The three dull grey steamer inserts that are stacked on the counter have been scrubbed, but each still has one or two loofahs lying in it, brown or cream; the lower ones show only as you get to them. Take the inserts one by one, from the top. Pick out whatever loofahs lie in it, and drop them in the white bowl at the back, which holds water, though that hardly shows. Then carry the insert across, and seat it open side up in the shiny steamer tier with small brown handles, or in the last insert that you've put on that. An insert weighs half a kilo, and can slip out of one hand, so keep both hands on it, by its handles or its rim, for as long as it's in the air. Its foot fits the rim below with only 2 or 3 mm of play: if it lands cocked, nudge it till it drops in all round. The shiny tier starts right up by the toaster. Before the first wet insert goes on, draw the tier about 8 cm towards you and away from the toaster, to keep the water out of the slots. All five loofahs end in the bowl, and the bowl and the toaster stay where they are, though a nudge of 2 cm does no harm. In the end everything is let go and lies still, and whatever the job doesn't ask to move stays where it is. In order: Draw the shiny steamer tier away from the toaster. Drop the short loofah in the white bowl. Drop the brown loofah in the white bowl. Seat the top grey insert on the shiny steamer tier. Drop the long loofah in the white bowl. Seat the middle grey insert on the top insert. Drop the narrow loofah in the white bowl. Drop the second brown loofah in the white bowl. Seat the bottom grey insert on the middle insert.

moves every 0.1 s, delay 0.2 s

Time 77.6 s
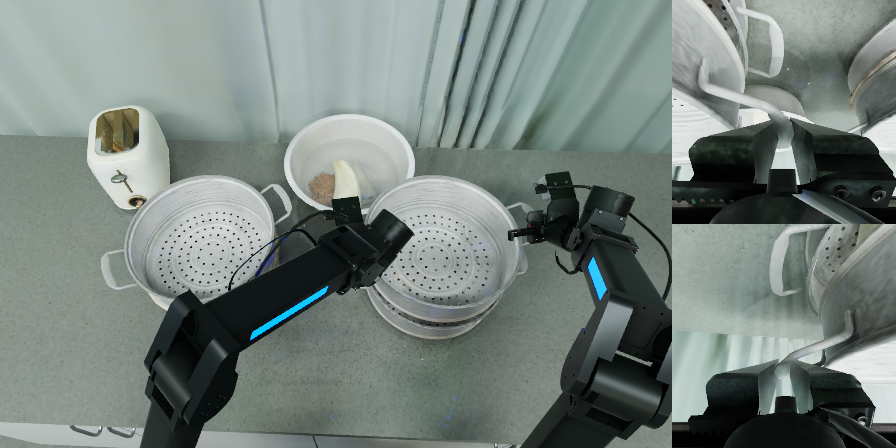C558 R591686375486568572401498483010 L500686357488579560401498484009

R469473504504499499491 L468479505503500499492
R469472504505499499491 L468477506504500499492
R468472504505500499491 L467477506504500499492
R467473504505499499491 L466478506504500499492
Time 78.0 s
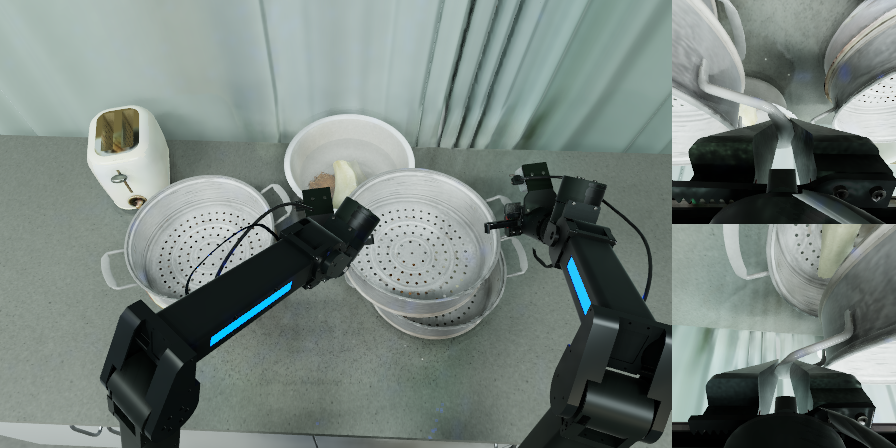C558 R579681374487569571401498484010 L488680357488580559401497484009

R467474504505499499491 L466479507505500499492
R467474504505499500491 L466479507505501499492
R467475504505499500491 L466480507505501499492
R467476504505499500491 L466480508505500499492
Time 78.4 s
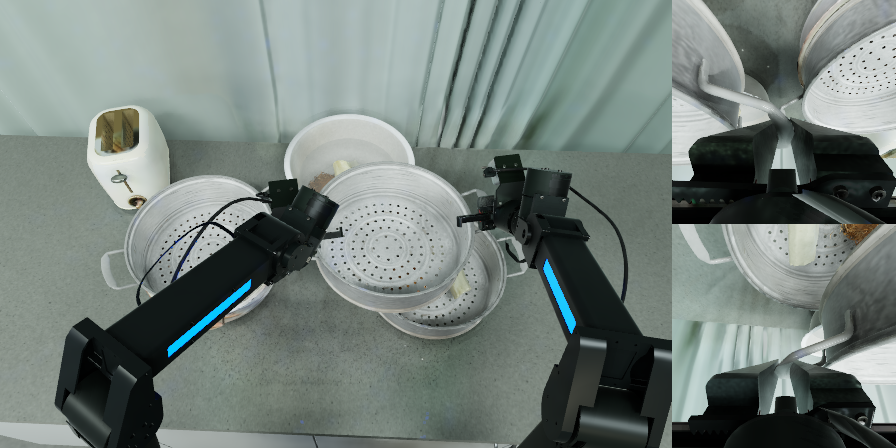C558 R566676374488569571401499484010 L474676357489580559401497484009

R466476505506499500491 L465480509505500499492
R465476506506499500491 L464481509505500499492
R465477506505499500491 L464482509506500499492
R466478506505499500491 L465483509506500499492
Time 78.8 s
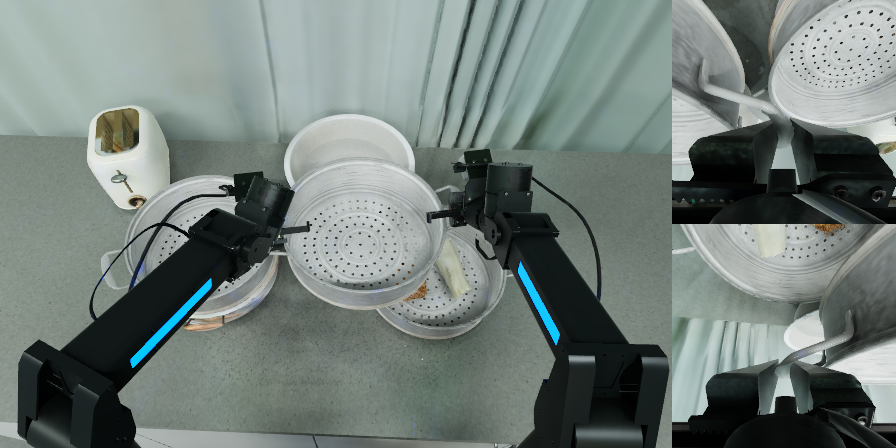C558 R552673374488569572401499485010 L461672358489580558401497485009

R465480506505499501491 L464484510506500499492
R464482506505499501491 L463485510506500499492
R463483506505500501491 L463486510506500499492
R464483506505500501491 L463485510506500500492
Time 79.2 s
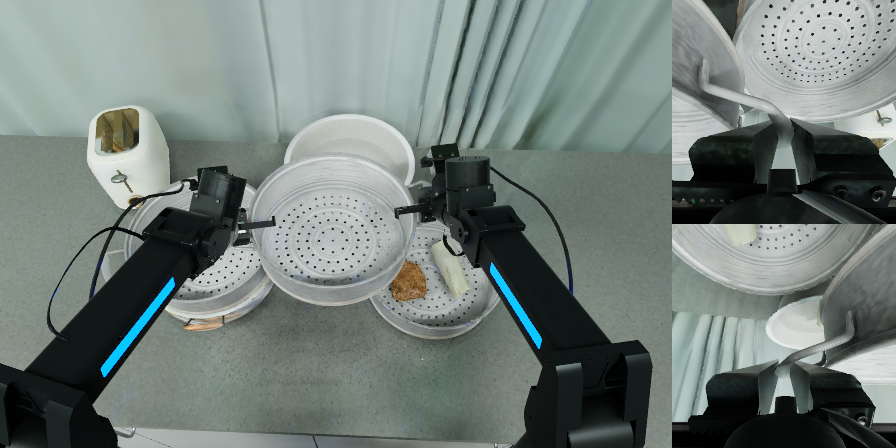C558 R539671375489569572401500485010 L447670359490581558401498486009

R464483507504500501491 L463485511506500500492
R464484507504500501491 L463486511507501500492
R464485506504500502491 L463486512507501500492
R464485506505500502491 L463485512507501500492
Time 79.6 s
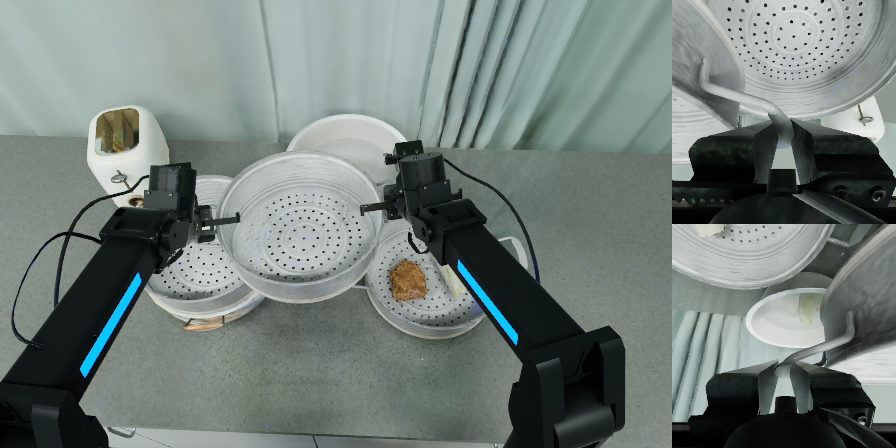C558 R525669376490569572401501485010 L433670360491581557401499486009

R464486507504500502491 L463486512507501500492
R464486507504500502491 L463486513507501501492
R465487506504500502491 L463486514507501501492
R465487506504501502491 L463486514507501501492
